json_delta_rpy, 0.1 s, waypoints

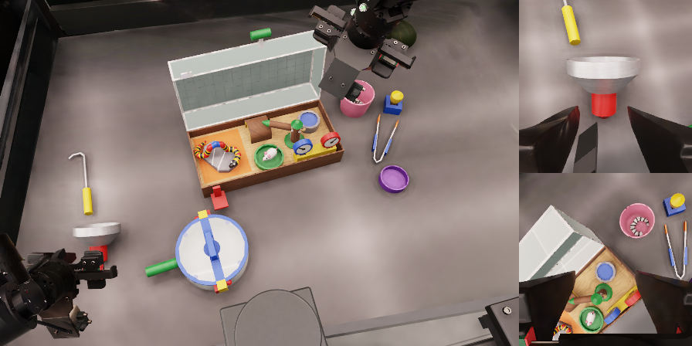R 472 -229 235, 42 -8 -91, -64 -74 -23, 61. L 290 283 62, 55 -20 -81, -23 -97 9, 48. Camera 32 38 713, 47 -11 -88, -24 -97 0

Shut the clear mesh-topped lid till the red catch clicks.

{"right": {"position": {"x": 34.4, "y": 46.8, "z": 6.2}, "rotation": {"roll": 3.1, "pitch": -3.7, "yaw": -1.7}, "grip": 0.74}, "left": {"position": {"x": 0.4, "y": -0.5, "z": 0.6}, "rotation": {"roll": 0.2, "pitch": 0.1, "yaw": 0.0}, "grip": 0.58}}
